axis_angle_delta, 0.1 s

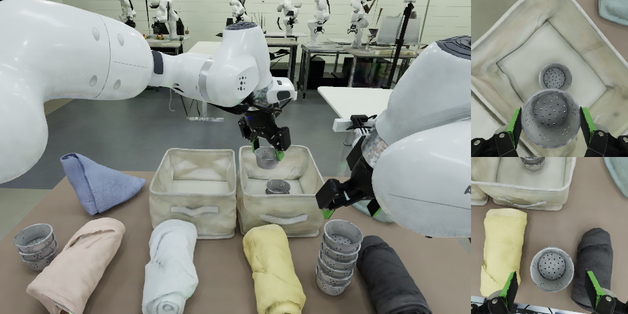R 344 -228 205, 41 7 -91, 17 -99 0, 87. L 607 -98 188, 24 -25 -94, -64 -77 5, 74. Camera -103 -22 562, 88 2 -48, 3 -100 2

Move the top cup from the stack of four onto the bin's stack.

right position: 0.0 0.0 0.0
left position: 0.3 -0.5 -0.6; rotation: 0.69 -0.72 0.08 0.2; gripper: 3.5
